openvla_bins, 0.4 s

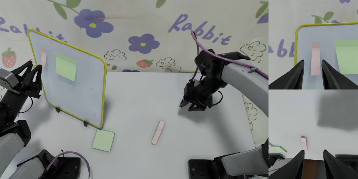R 205 68 634, -31 59 75, 90 44 3, 33. L -325 -74 519, 39 -90 20, 92 37 -12, 31. Camera 710, -1 -38 -93

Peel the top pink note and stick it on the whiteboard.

128 128 128 128 128 128 97 138 111 113 115 129 136 89
